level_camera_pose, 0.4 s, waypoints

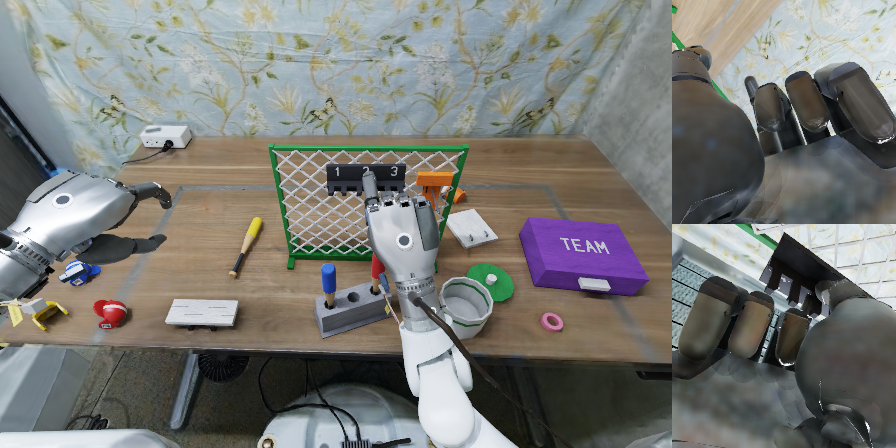R 45 349 416, -8 6 99, -10 99 -7, 2, tips -45 -154 230, -46 -164 230, -22 -139 139, -2 -145 134, 13 -153 126. L -278 369 361, 11 80 60, 11 -61 79, 38, tips -54 147 218, -55 197 220, -21 151 135, -3 156 125, 14 163 110. Camera 630, -2 73 69, 100 2 0
R511587354492506599490599493002t500500500i500500500m500500500r500500500l500500500 L430592340511580560511439579038t500500500i500500500m500500500r500500500l500500500

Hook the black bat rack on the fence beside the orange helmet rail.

R512589361492506600490599493000t500501500i500499500 L430592340511580560510439579040
